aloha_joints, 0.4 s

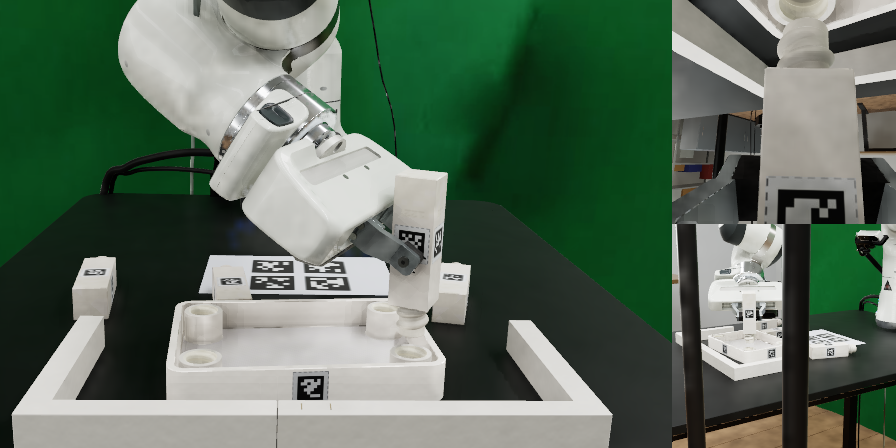R joints -36 33 31 -123 84 142 -104, 585 33 114, 41 73 -55, -87 50 0, 31. Camera 1151 -107 276, -96 14 -24, 13 99 3
[-0.636, 0.582, 0.541, -2.139, 1.458, 2.479, -1.820, 0.39]

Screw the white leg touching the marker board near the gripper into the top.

[-0.637, 0.595, 0.540, -2.131, 1.454, 2.478, -1.822, 0.30]
